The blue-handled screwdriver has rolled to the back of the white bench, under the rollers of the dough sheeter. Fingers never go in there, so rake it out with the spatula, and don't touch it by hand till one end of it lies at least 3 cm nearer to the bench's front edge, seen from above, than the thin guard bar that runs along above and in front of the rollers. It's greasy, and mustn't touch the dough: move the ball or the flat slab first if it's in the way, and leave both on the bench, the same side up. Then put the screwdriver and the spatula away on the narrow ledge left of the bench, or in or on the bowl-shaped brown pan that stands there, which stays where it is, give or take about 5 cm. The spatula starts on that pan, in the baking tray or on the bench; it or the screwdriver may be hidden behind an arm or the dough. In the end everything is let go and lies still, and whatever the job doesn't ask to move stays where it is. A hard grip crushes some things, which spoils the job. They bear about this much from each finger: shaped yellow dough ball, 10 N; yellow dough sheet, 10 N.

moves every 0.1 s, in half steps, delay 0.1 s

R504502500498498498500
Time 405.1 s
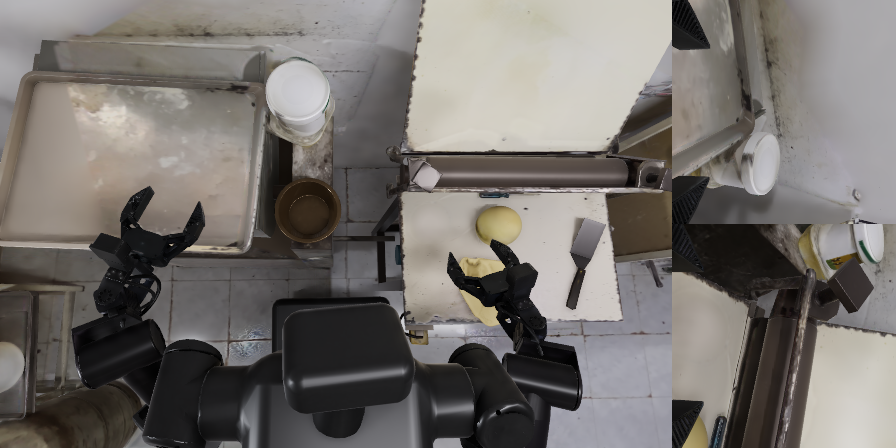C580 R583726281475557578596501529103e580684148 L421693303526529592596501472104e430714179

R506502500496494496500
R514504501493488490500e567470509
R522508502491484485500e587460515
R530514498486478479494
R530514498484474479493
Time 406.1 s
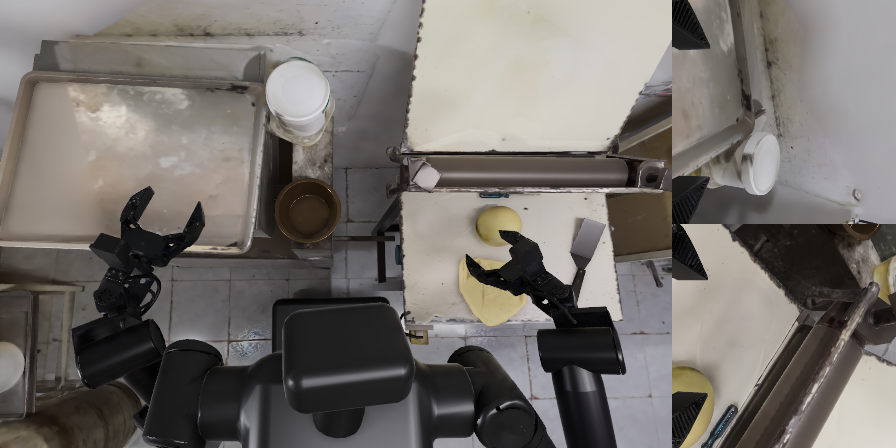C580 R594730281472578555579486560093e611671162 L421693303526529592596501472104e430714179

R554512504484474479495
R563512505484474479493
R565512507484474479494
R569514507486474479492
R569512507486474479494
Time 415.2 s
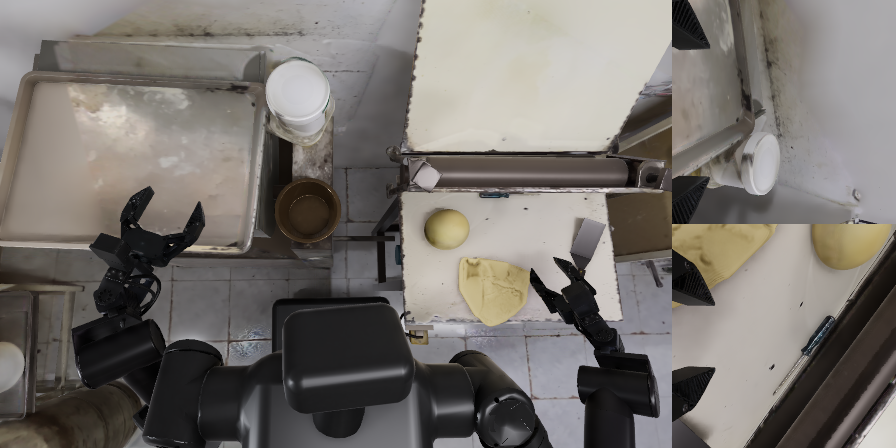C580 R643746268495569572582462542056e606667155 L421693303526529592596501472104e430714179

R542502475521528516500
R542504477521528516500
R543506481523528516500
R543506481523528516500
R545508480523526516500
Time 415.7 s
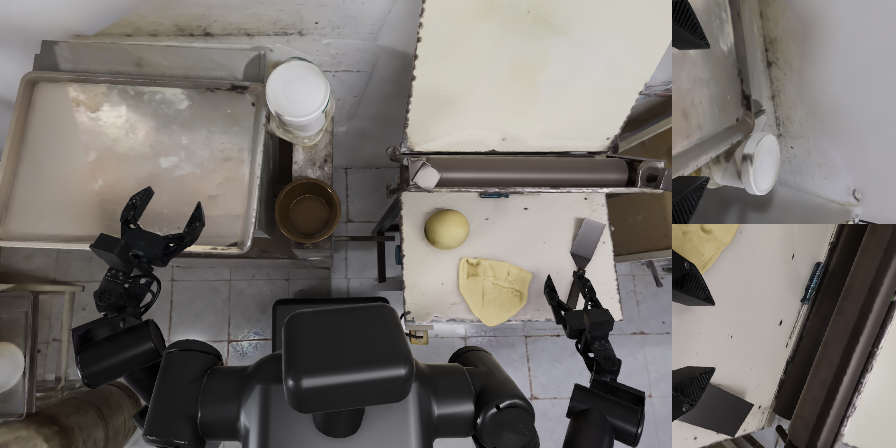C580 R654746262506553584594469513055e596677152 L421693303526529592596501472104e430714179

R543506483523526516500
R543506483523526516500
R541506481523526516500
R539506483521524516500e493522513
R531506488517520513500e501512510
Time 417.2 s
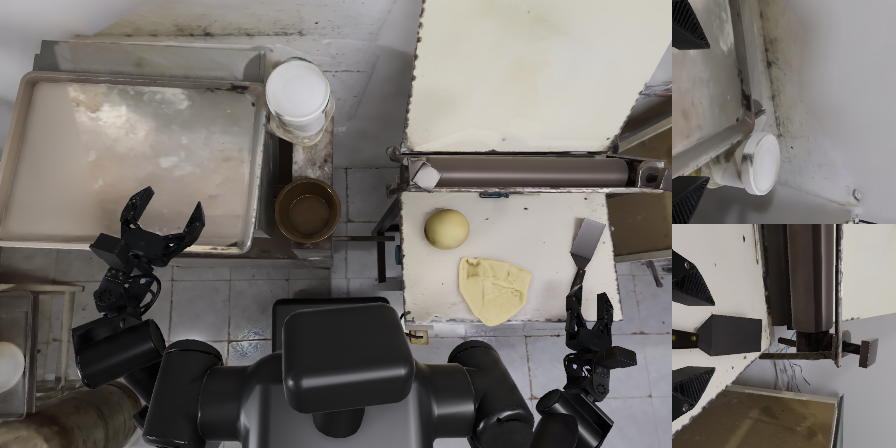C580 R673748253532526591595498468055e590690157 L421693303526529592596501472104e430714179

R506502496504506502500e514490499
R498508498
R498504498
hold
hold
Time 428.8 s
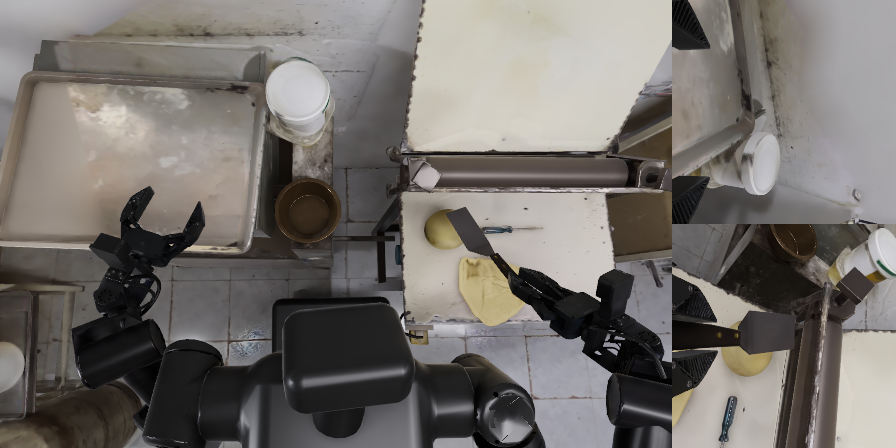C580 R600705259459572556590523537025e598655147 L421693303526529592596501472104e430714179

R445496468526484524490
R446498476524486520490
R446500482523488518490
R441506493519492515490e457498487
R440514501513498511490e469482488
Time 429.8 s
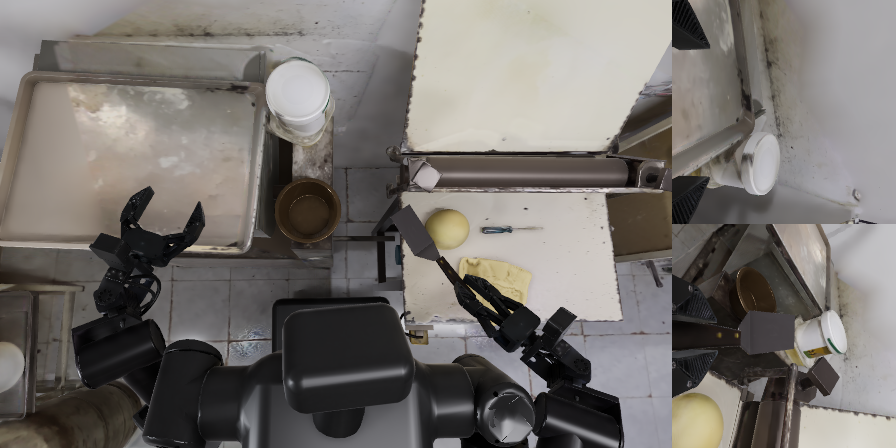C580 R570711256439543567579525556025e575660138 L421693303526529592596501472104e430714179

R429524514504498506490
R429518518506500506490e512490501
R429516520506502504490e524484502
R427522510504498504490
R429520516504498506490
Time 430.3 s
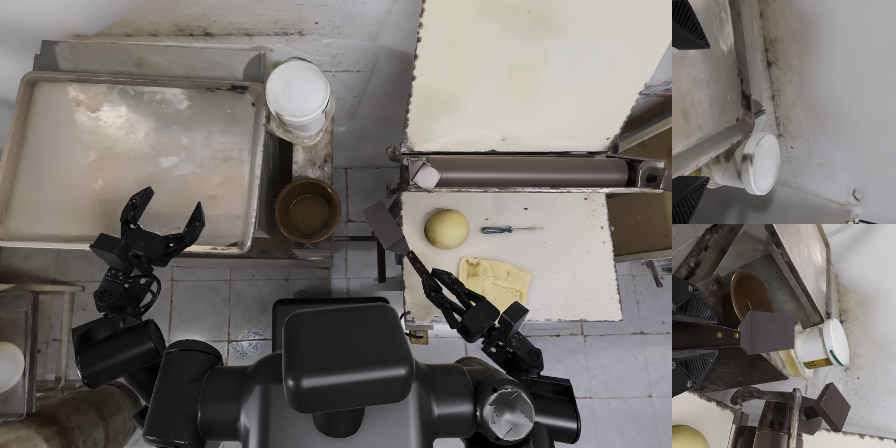C580 R555718260440541568579523556025e577659138 L421693303526529592596501472104e430714179

R434518527506498504490e545520517
R436516533508498501490e564524523
R436520533508494499490
R441520541508494497490
R443516547510496497490e547564542
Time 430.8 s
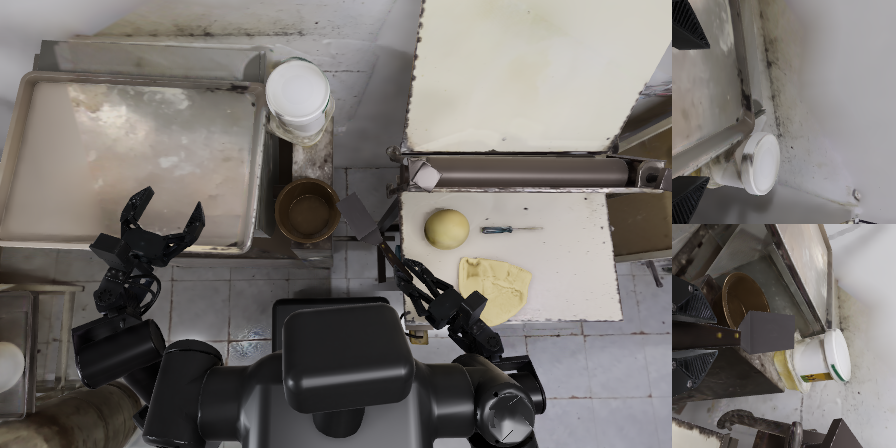C580 R540725267439538570579520558025e585667143 L421693303526529592596501472104e430714179

R445514546510496499490e546564547
R443518543508494497490
R445518546510496497490
R444516549510496497490
R445518546510496497490
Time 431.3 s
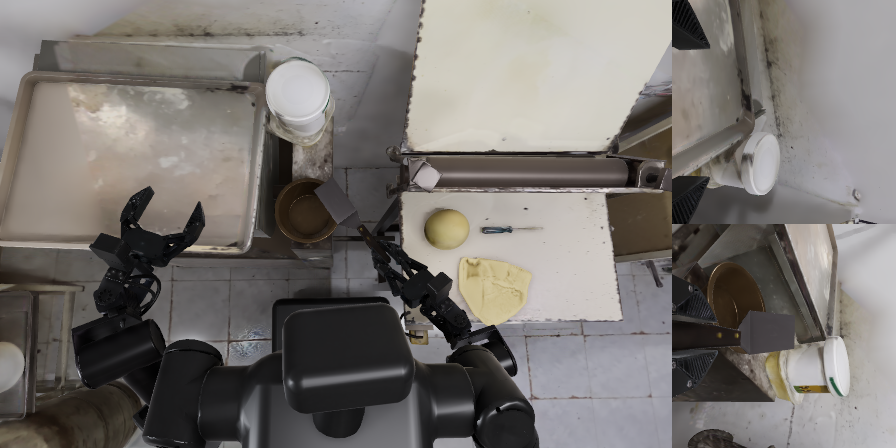C580 R528732278439536571578512561025e591684153 L421693303526529592596501472104e430714179

R443514547510494497490
R445518546510496497490
R449514546510496497490
R457510537508496499490
R466506531506498500490
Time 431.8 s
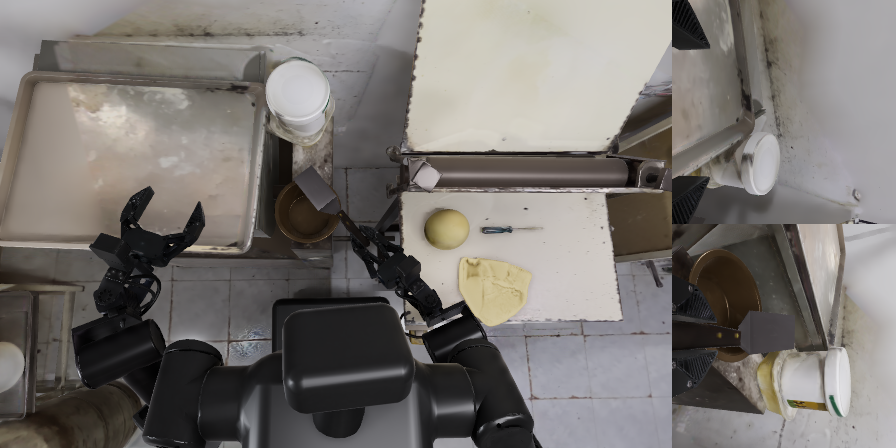C580 R515738289438534571576505564025e589698165 L421693303526529592596501472104e430714179

R479502518
R483500515504498500490
R483502515
R481502516
R485500513504500500490
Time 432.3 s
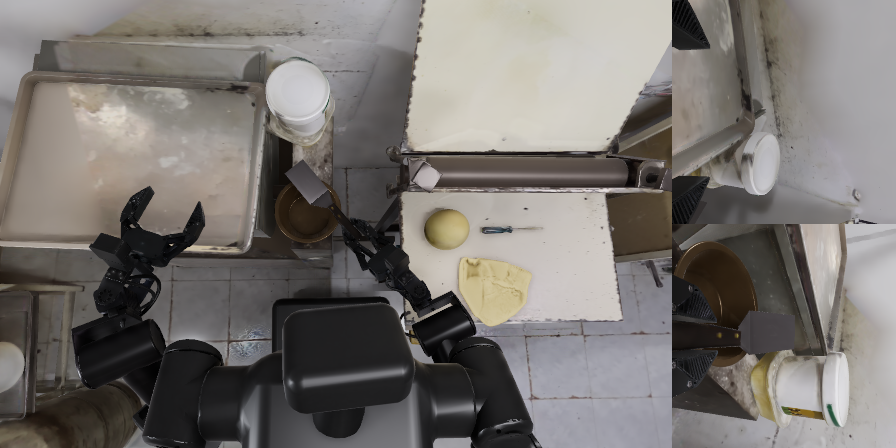C580 R511740293438533571576502565025e587704170 L421693303526529592596501472104e430714179

R489500511
R489498509e507508515
R489498509e509506517
R489498509502498500490
R489500509
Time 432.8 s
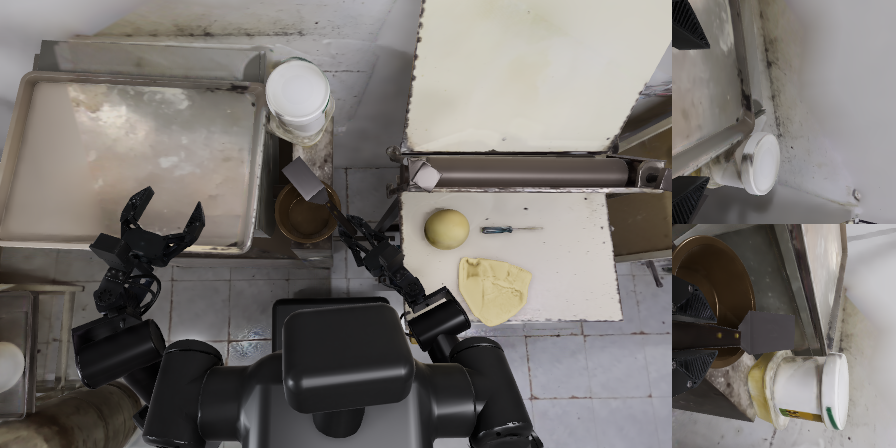C580 R508741296438533571576501565025e587706174 L421693303526529592596501472104e430714179

R492498507
R496496502
R498496502
R498496500
R498496500
R498494500
R498494500
hold
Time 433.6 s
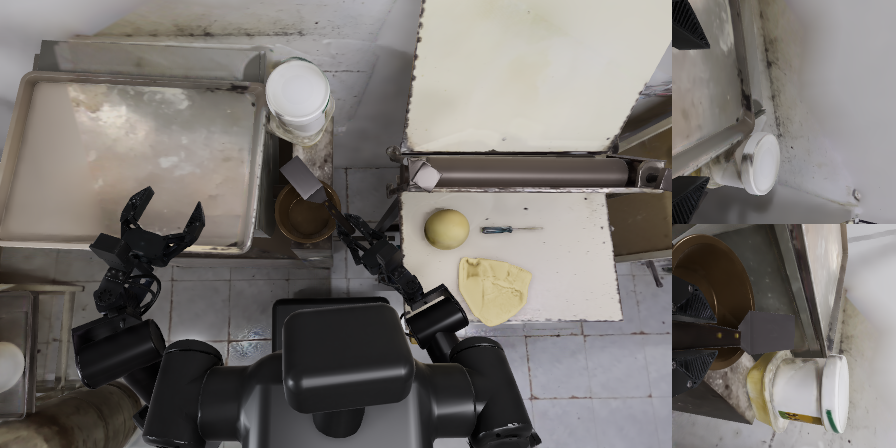C580 R507742297438533571575500566025e587707175 L421693303526529592596501472104e430714179

hold
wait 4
R500506500
R500510502
R500522502
R498524504
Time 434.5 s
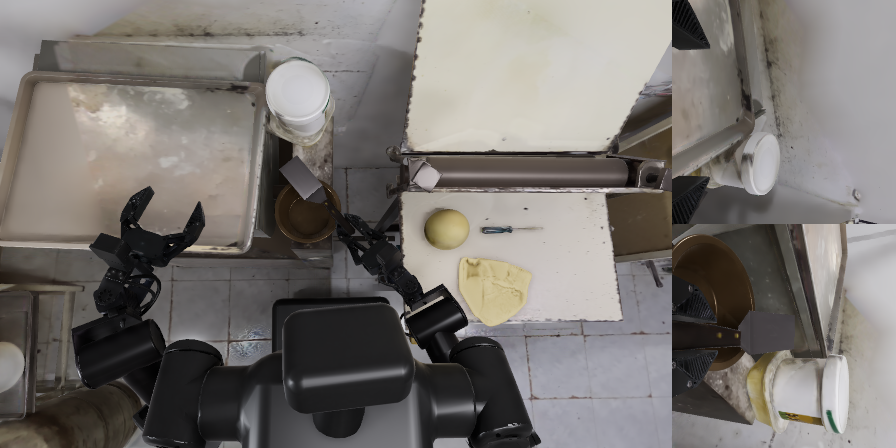C580 R507743297438532571575501566025e587707175 L421693303526529592596501472104e430714179

R498520502500500498490
R500516502
R500514504
R500516504
R498512502
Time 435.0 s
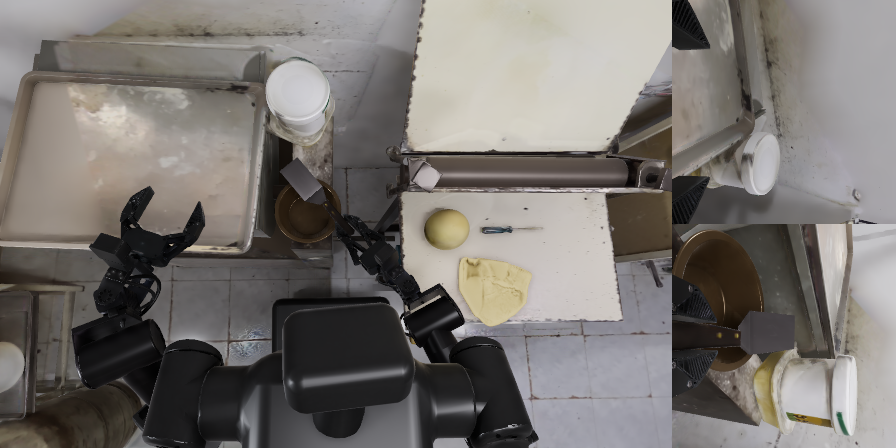C580 R507747297438533571575500566025e586708176 L421693303526529592596501472104e430714179

R498510502e509502509
R500510502e511502511
R500512502
R500508502500498500519
R500502502500498500519
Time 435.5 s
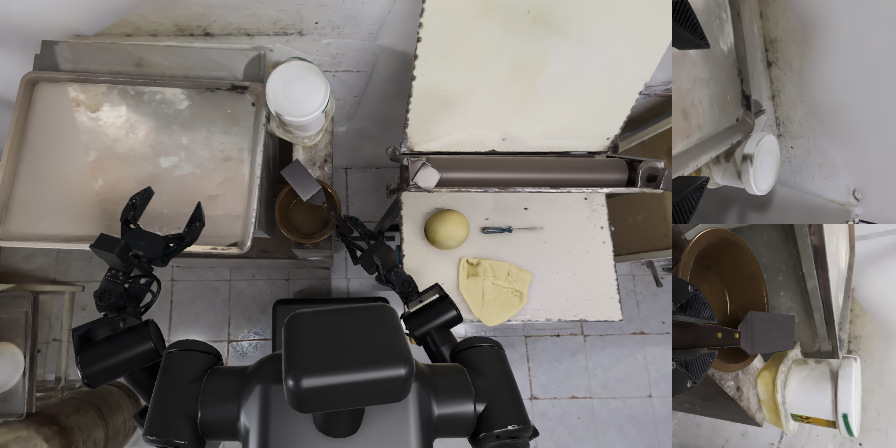C580 R506750297438532571575500566026e587708177 L421693303526529592596501472104e430714179

R502502502500500500516
R502504502500500498507
R502504500
R502504500
hold
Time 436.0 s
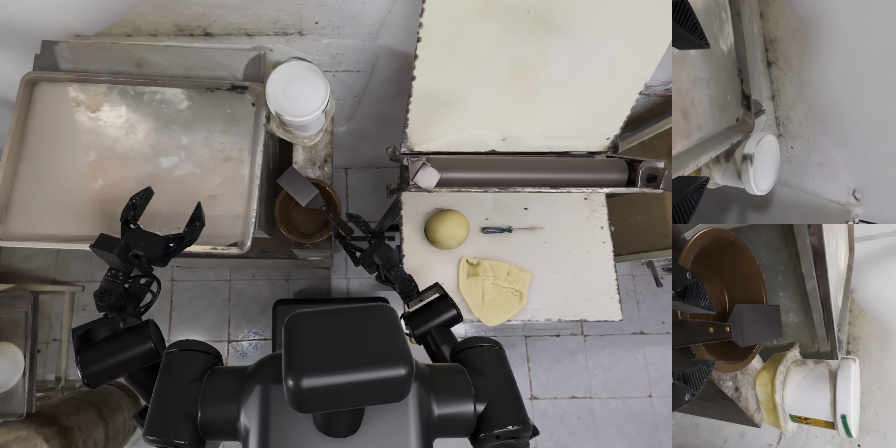C580 R506749297438532571575500566043e587708178 L421693303526529592596501472104e430714179

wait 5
R504492498
R506484494
R515472487498502502500
R525464480496504502500
R540462477492508505500
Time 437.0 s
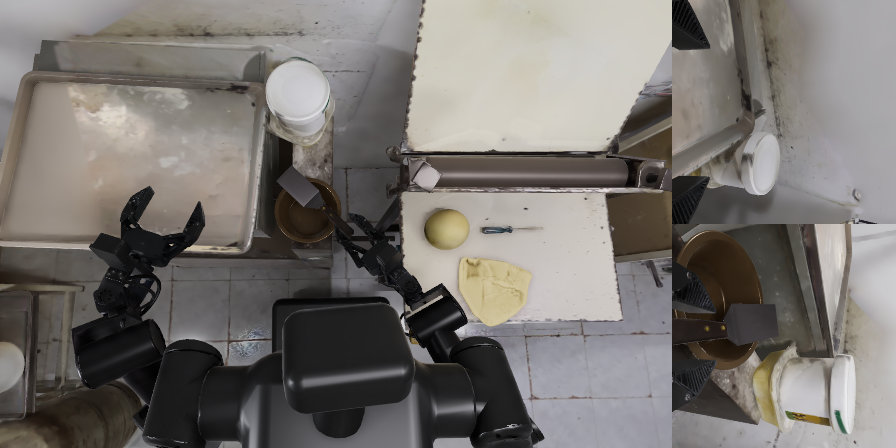C580 R509745296438532571576500566043e589706175 L421693303526529592596501472104e430714179

R550466476490512507500
R560480477487516507500
R564490477483518507500
R569492481483518507500
R569492481483518509500
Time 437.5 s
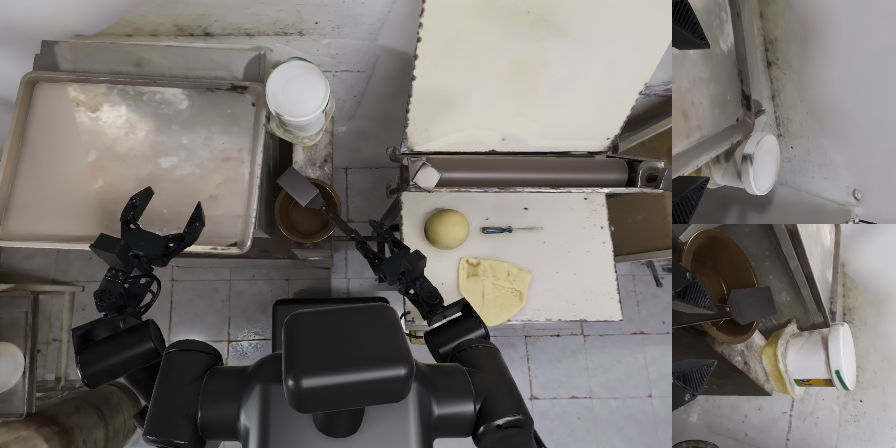C580 R522738291445537575583512555043e590697165 L421693303526529592596501472104e430714179

R569494481483520509500
R569494481483520509500
R571492482483520507500
R571492482483520507500
R569490487485522507500e506464477
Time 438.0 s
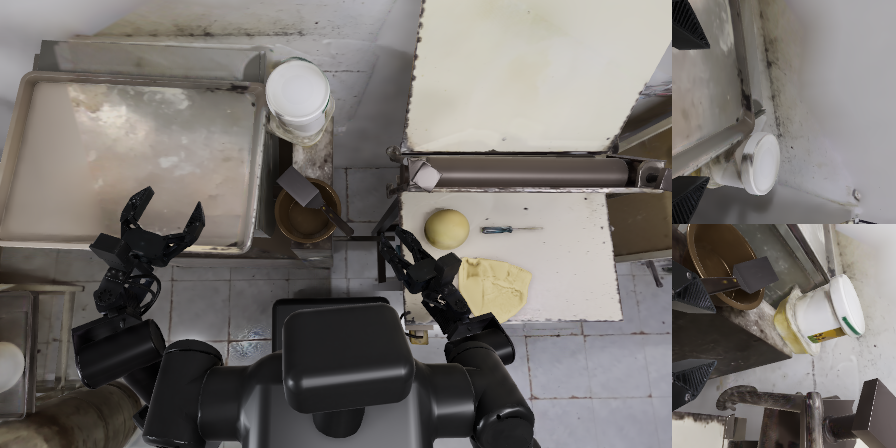C580 R541736286455545577589529535043e587689155 L421693303526529592596501472104e430714179

R571492488485524507500e515466483
R567496489482524505500
R570496495482528503500
R568492501482530503500e502492496
R568490503484532503500e518494505
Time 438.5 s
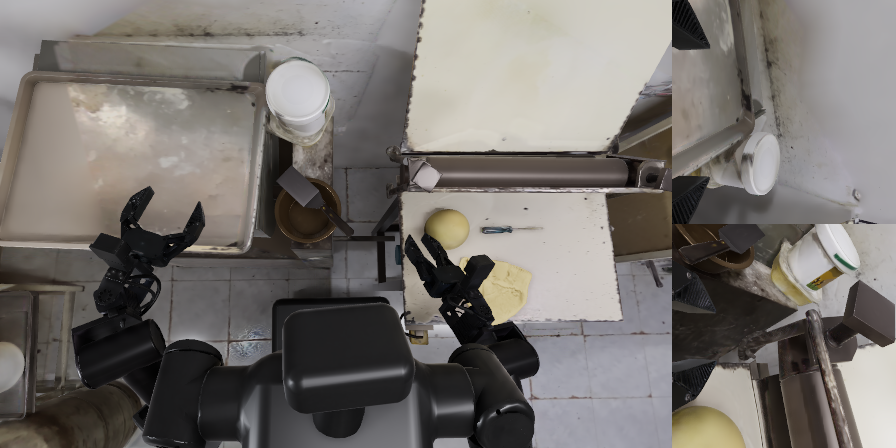C580 R556735284469554578592539509043e586685151 L421693303526529592596501472104e430714179

R566492503484530503500
R566496501482530505500
R571490507484532503500e523506516
R571490507484532503500e536500519
R566494503484530503500
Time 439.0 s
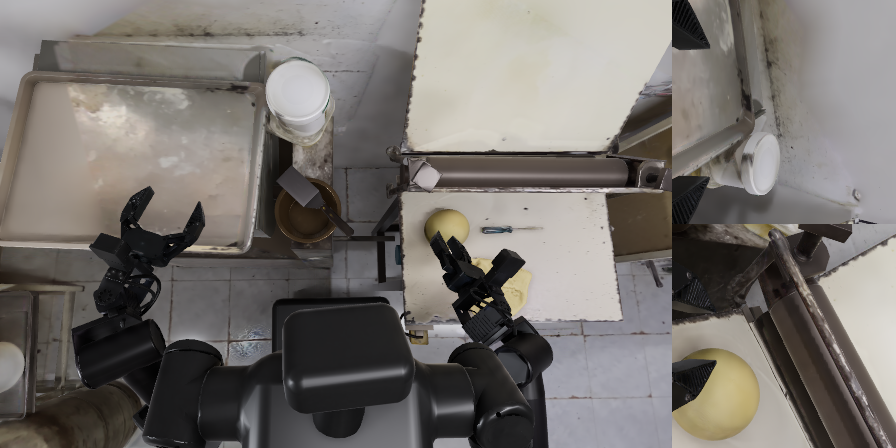C580 R575733284490568573587542472043e591687155 L421693303526529592596501472104e430714179

R567492505484532503500
R563496507482532505500
R561502511484530505500
R555510516484530505500
R549518516482530505500
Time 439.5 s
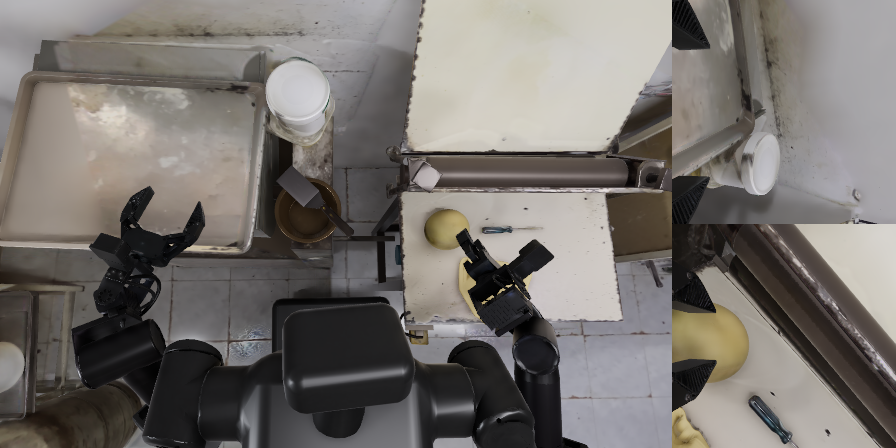C580 R591734285508580560572537441043e598691164 L421693303526529592596501472104e430714179

R544522519481528508500
R544524519481528508500
R544524521482530505500
R542524519481530508500e541506561
R540524519481528508500e551492562
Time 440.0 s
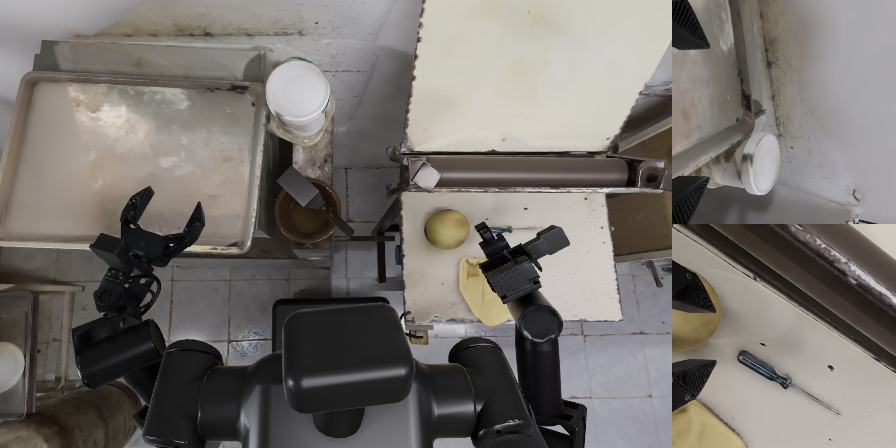C580 R602740288516589542552528420043e604697177 L421693303526529592596501472104e430714179

R545526517480528506500
R541528517481530508500
R544524519481530508500e568454569
R525512514488516503500e564444543
R527512508488512499500
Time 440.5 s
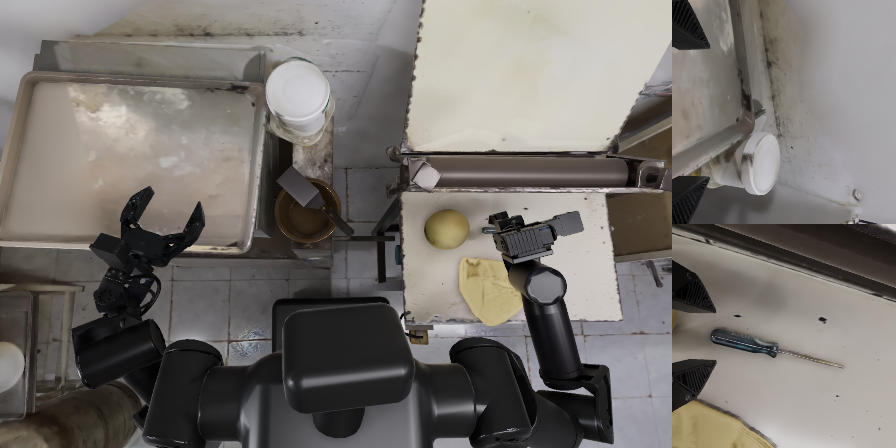C580 R613747291519596521528516405043e617692193 L421693303526529592596501472104e430714179

R524522504486518503500
R529516510488518503500
R516508505492510503500e528462530
R516508505494508500500e524464524
R516510501492508501500
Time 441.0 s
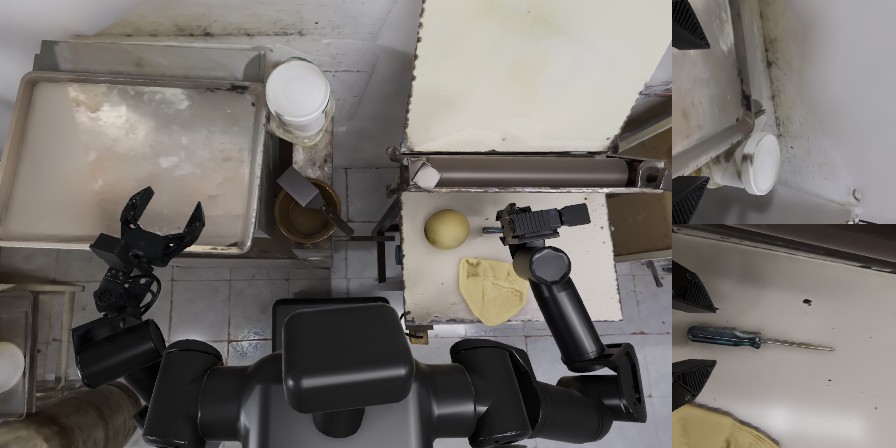C580 R619750293518598509515507401043e625683203 L421693303526529592596501472104e430714179

R514510501494510500500
R512506505496508500500e518468525
R510506503496506502500e524456526
R512502501496504498500
R510508497496506500500
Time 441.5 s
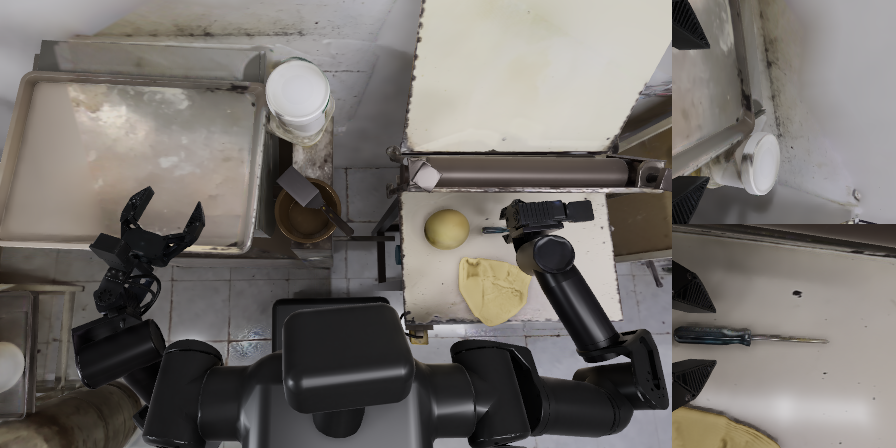C580 R622752294518598504509502400043e629676208 L421693303526529592596501472104e430714179

R508508501496506502500e512470523
R508506501496506500500e516460525
R510500501
hold
hold
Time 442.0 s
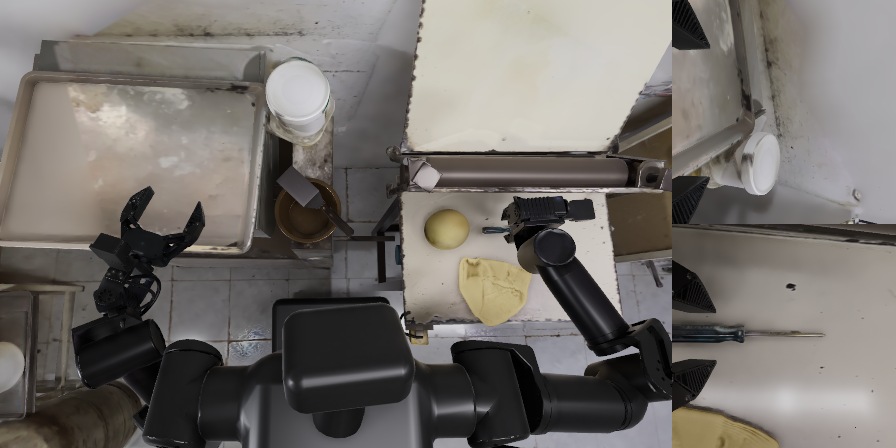C580 R623753294518598501506500400043e631672212 L421693303526529592596501472104e430714179

hold
R500504500
R500508500
R498516502e507476513
R498524502e508474519
R504528500
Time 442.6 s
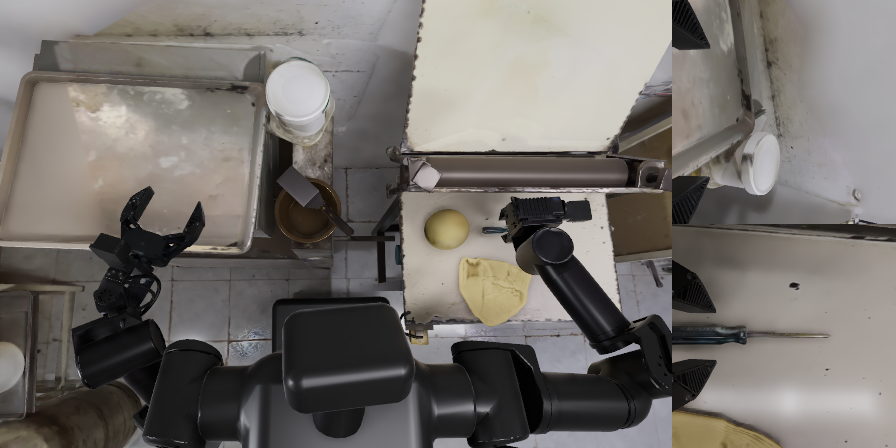C580 R622755294517599501505500400043e631671213 L421693303526529592596501472104e430714179

R500536500498502500500
R496534502
R494528504e497504512
R496520504502500502496e503492512
R502510502
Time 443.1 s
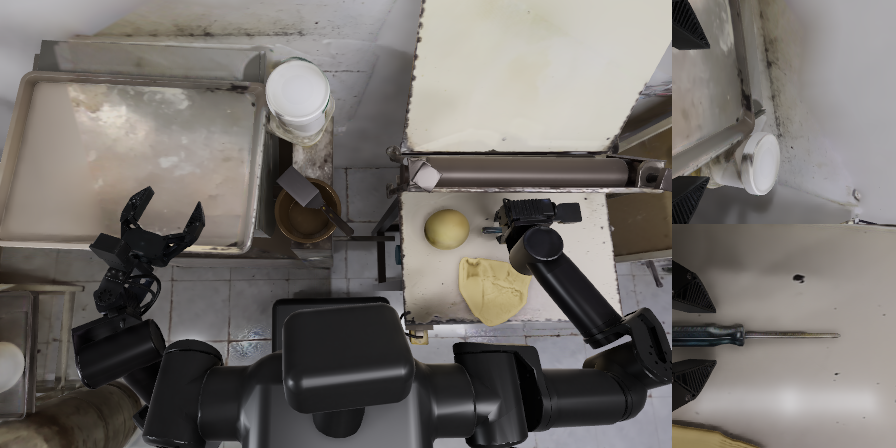C580 R622763295517599501504500400042e630672216 L421693303526529592596501472104e430714179

R502504500500500500460
R500502498498500500460
R500502500500500500472
R498502500500500500481
R498502498500500500481
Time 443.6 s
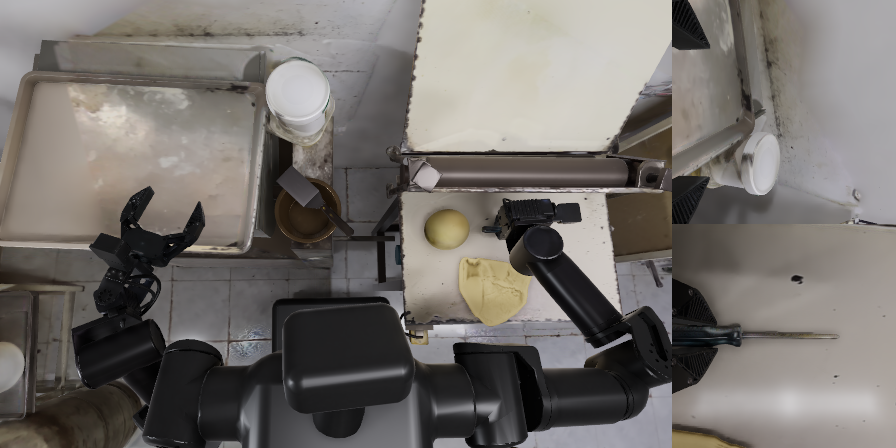C580 R623764295517599501504500400021e631672216 L421693303526529592596501472104e430714179

R498502498500500500481
R500498500
R500496500
R500480500
R500464500e513456511
R502450502e517440513
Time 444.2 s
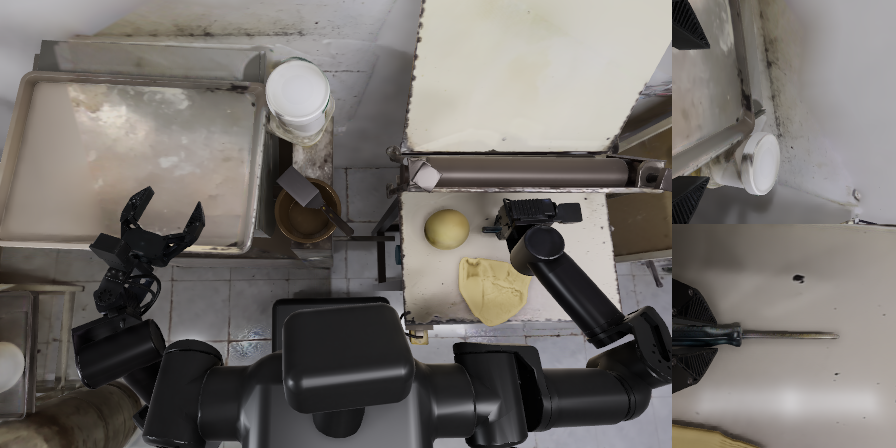C580 R622762294516599501504500400021e631669216 L421693303526529592596501472104e430714179

R504446502
R504458504
R504472502
R502486500
R502494500
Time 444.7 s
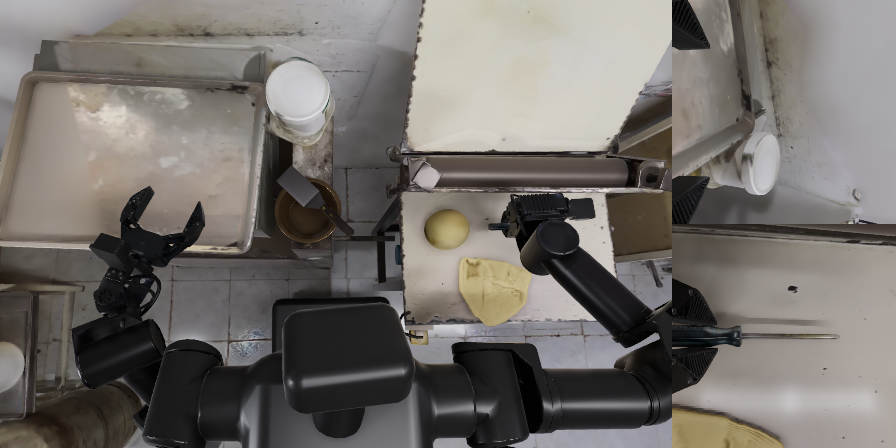C580 R622752295517599501504500400021e634658219 L421693303526529592596501472104e430714179

hold
hold
hold
hold
R496494496502496500490
R491492493502494500490
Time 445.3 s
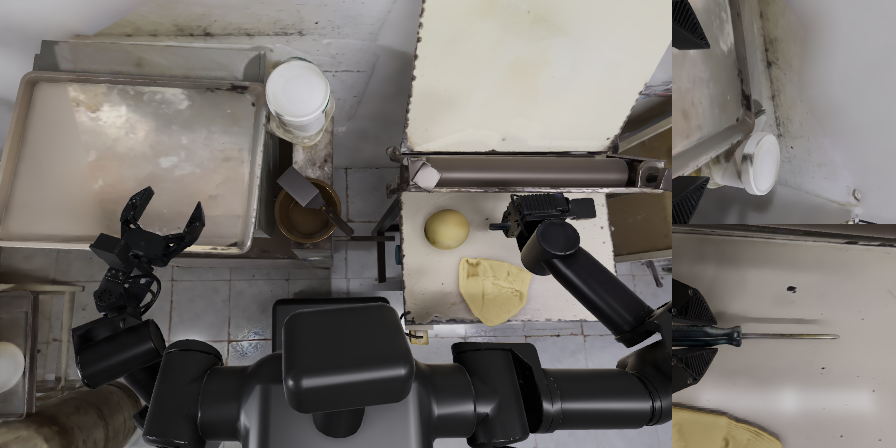C580 R622751295516599502504501400021e634658216 L421693303526529592596501472104e430714179

R486484477504484500490e495564430
R477482466508478503490e489598387
R476478444510478505490e482574371
R471472442510476505490
R464468449510472505490
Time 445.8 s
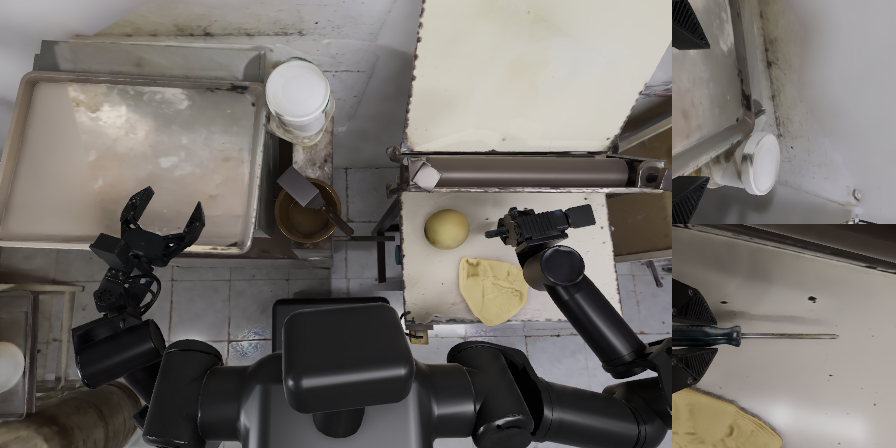C580 R616746289514598511523508403021e632665201 L421693303526529592596501472104e430714179

R466466452512472503490
R466466452512472503490e475486412
R466466452512472503490e473474416
R468468448510470503490
R468468450512472503490
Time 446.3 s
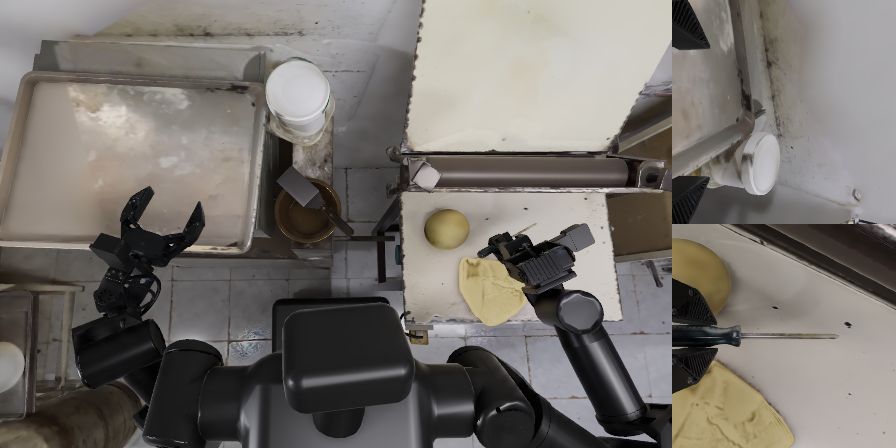C580 R605736276504596527551521417021e623666176 L421693303526529592596501472104e430714179

R468466454512472503490
R466464454512472503490e457478433
R467468458512472501490
R465474461510474499490
R456484475510476497490
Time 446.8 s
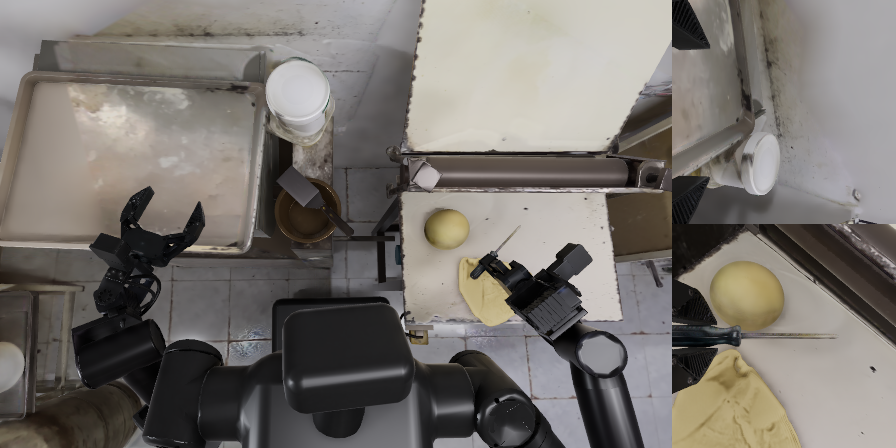C580 R595728267494593537569531434021e614663161 L421693303526529592596501472104e430714179

R449492486510478497490
R437500495508478497490
R434506501508480495490
R428506506508478497490
R426506506508478497490
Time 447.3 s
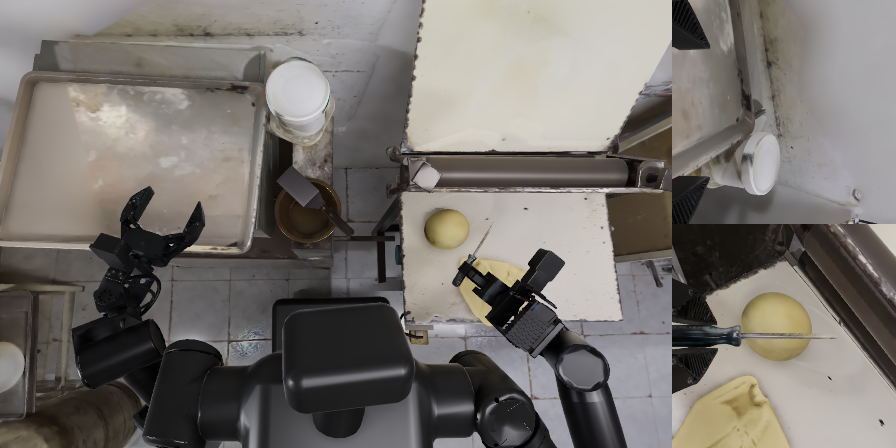C580 R581727264490590542581532452021e610664158 L421693303526529592596501472104e430714179

R428508508508480495490e503534518
R424506506508480497490e504540522
R424504508508478499490
R424506506508478497490
R426506506508478497490
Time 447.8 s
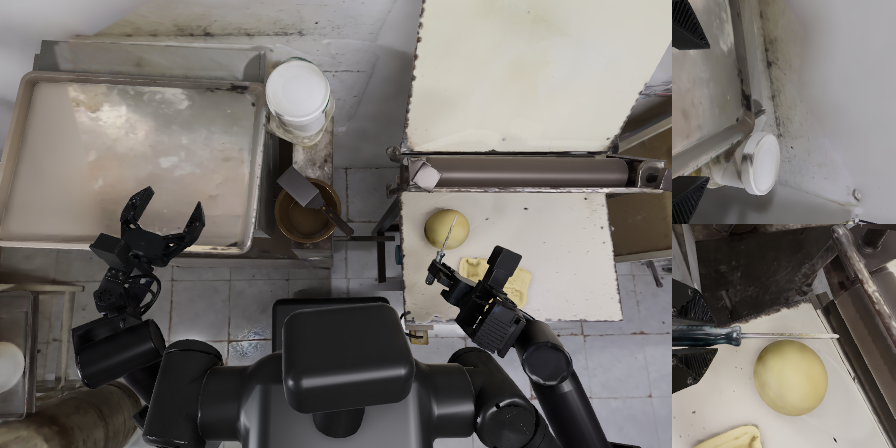C580 R564730266486587546590531470021e613671163 L421693303526529592596501472104e430714179

R422506504508478497490
R426506506508478497490e510548547
R422504504508478499490e506554552
R427504510510480497490
R424504506508478497490
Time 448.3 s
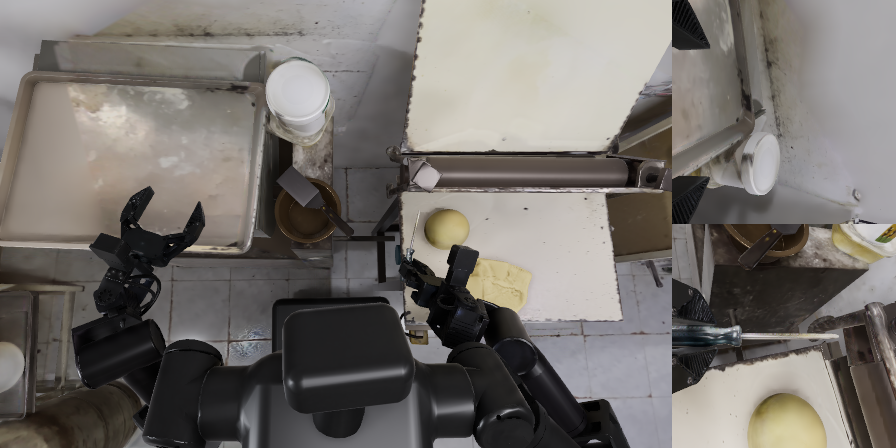C580 R547732268481585549595528489021e616681175 L421693303526529592596501472104e430714179

R427506512508476497490
R431506519508478495490
R434506527508478495490
R433504535508476495490
R437506539508478495490
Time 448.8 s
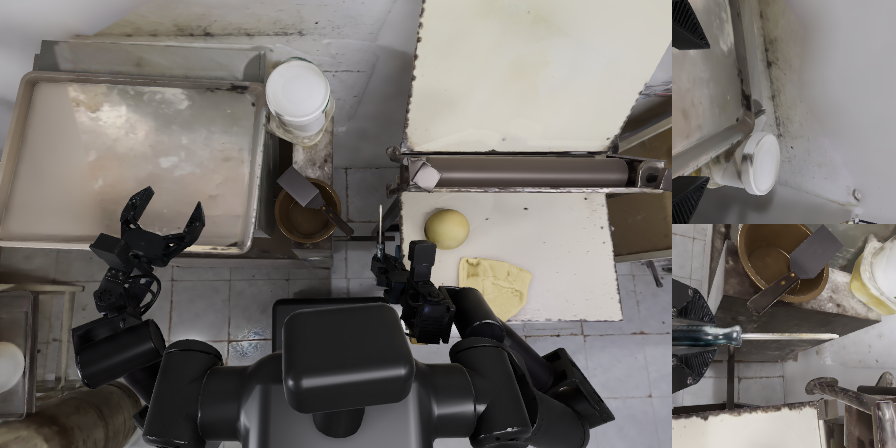C580 R529735272475583549597523511021e613696196 L421693303526529592596501472104e430714179

R435504541510478495490
R437506539508478495490
R437504539508476495490
R439506541508478495490
R439506541508478495490
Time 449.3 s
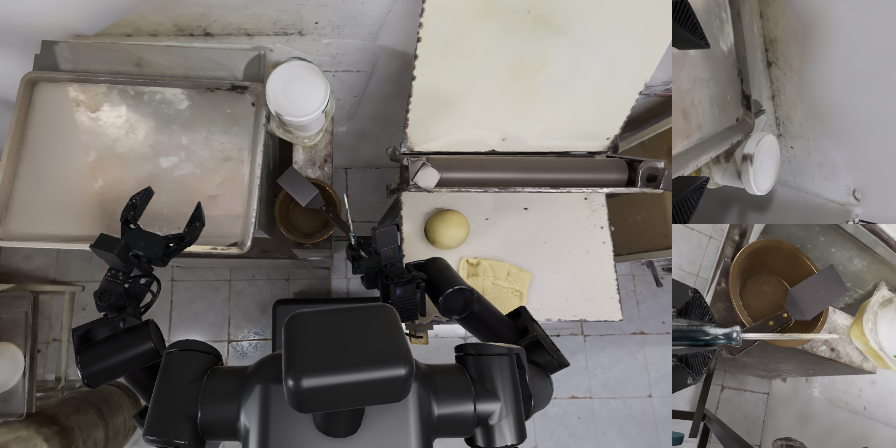C580 R513737281469582548593517532021e603707216 L421693303526529592596501472104e430714179

R439506539508478495490
R439506539508478493490e464504579
R439506537508478493490e466498579
R439506539508478493490
R439506539508478493490
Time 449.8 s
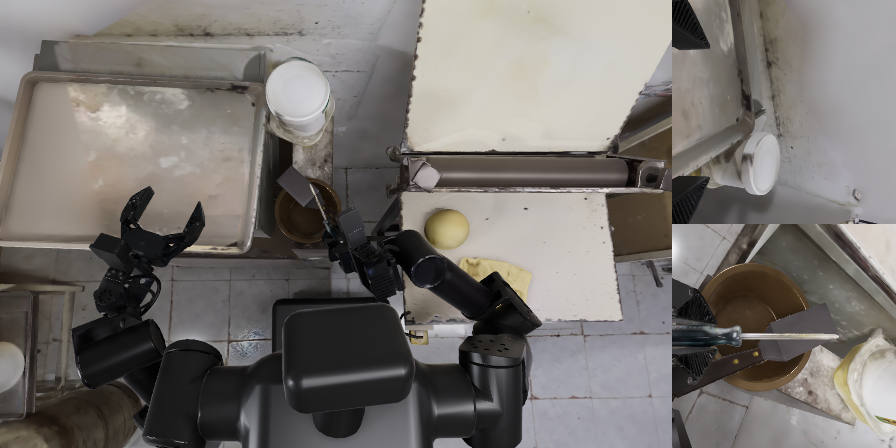C580 R499740289464581546587511549021e593710232 L421693303526529592596501472104e430714179

R441506537508478495490
R466502523506488498490
R469502520506490496490
R464506521504486496490
R462502523504486498490
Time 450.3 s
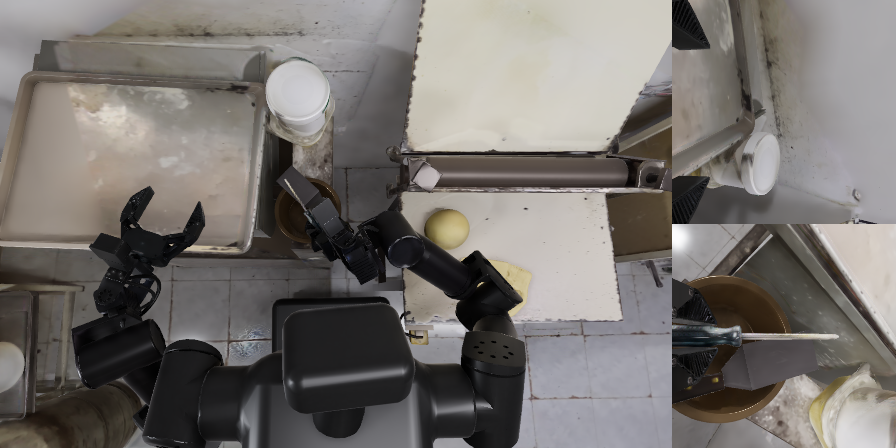C580 R488742295461581544579505561021e585710243 L421693303526529592596501472104e430714179

R481500518504492498490
R483500511504494498490
R481502512504494498490
R481502510502492498490e492486527
R485502509502494498490e498484526
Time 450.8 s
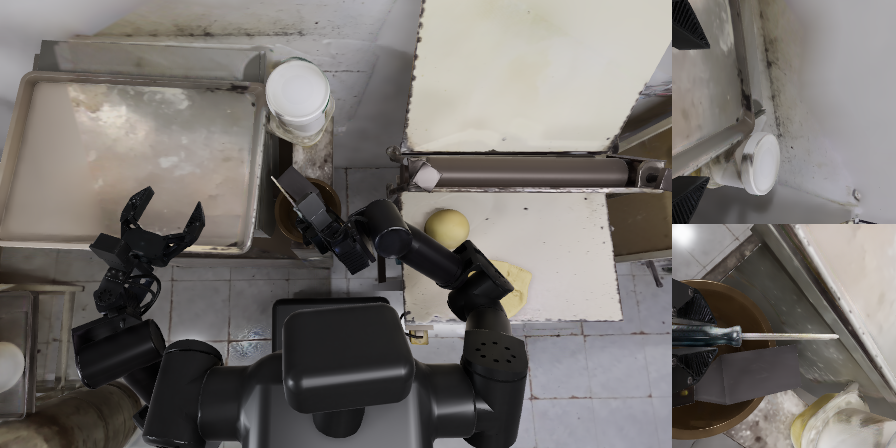C580 R481743298458580543574502568021e580708249 L421693303526529592596501472104e430714179

R489500511
R490500507502496498490
R490500507
R491500509502496498490
R489500507
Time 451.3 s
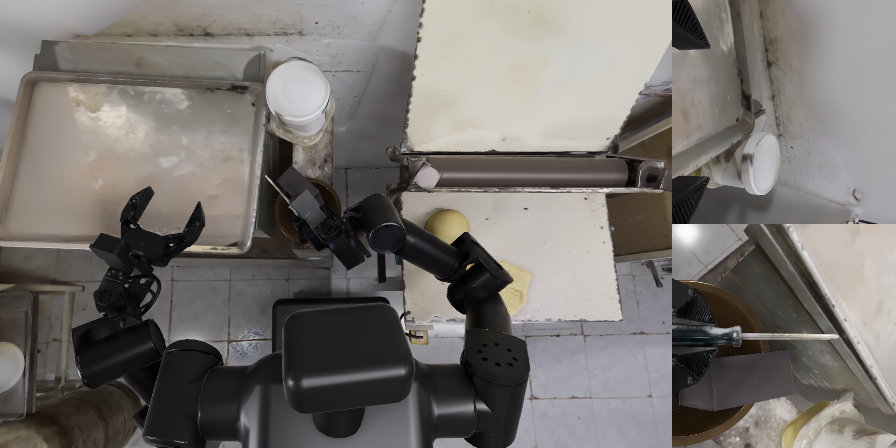C580 R479744300458581542572501570021e579706252 L421693303526529592596501472104e430714179

R492498505
R496498502e505492510
Re507492510
hold
hold
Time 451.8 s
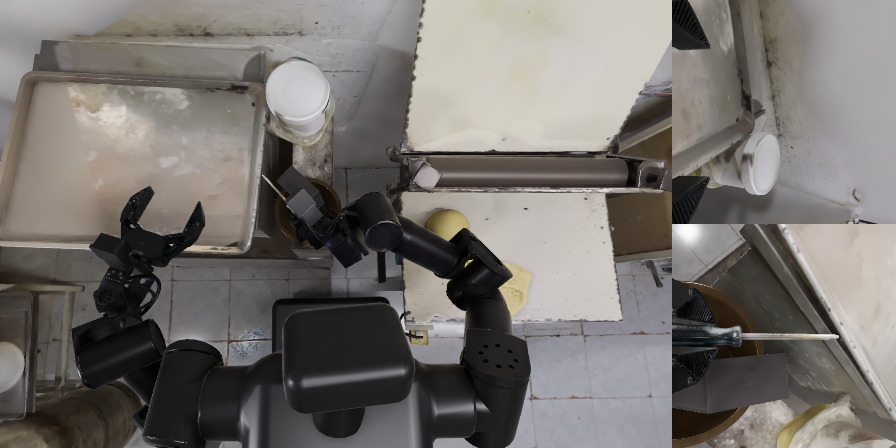C580 R478743301458580542571500570021e579705254 L421693303526529592596501472104e430714179

hold
R500508500
R500514500
R500532500
R500548498
R500550494
